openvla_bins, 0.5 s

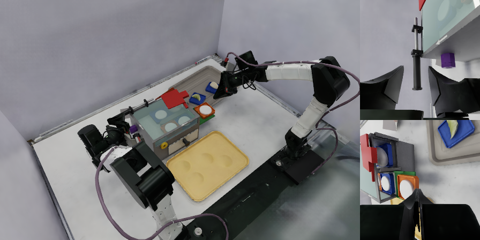R 165 -112 1088, -76 24 61, 64 9 76, 0. L -215 6 933, 49 -57 67, 18 81 55, 50. Camera 903, 0 -65 -76

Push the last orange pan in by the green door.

125 139 137 128 129 128 0 128 128 128 128 128 128 144
